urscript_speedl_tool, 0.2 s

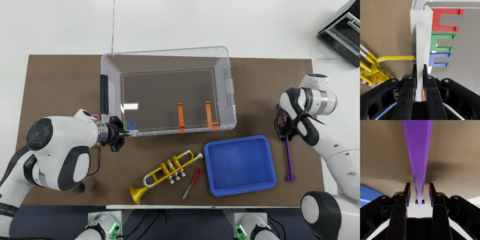R 561 874 18, 2 70 -72, 100 2 4, 34. L -215 693 34, 24 97 5, -8 -3 100, 11. Camera 891, 1 99 13, 100 -1 0

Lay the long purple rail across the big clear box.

speedl(in_tool([0.000, 0.000, 0.000, 0.00, 0.00, 0.00]), a=5) # right
rq_move(157) # right
speedl(in_tool([0.000, 0.000, 0.000, 0.00, 0.00, 0.00]), a=5) # left
rq_move(255) # left
